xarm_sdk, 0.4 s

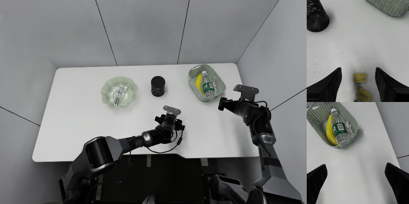R 320 -382 221, 55 -13 -82, -24 -97 0, 99. L 307 -120 80, 55 -24 -80, -37 -93 2, 55. Camera 17 -36 899, 43 1 -90, -2 -100 -2
right.set_servo_cartesian([319.8, -381.8, 220.8, -179.9, -34.5, -13.7])
right.set_gripper_position(847)
left.set_servo_cartesian([307.4, -120.5, 79.8, 178.5, -37.0, -20.8])
left.set_gripper_position(469)

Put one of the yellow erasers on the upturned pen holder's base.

right.set_servo_cartesian([319.6, -381.7, 220.7, -180.0, -34.5, -13.7])
right.set_gripper_position(849)
left.set_servo_cartesian([299.4, -121.6, 56.6, 179.5, -36.9, -20.6])
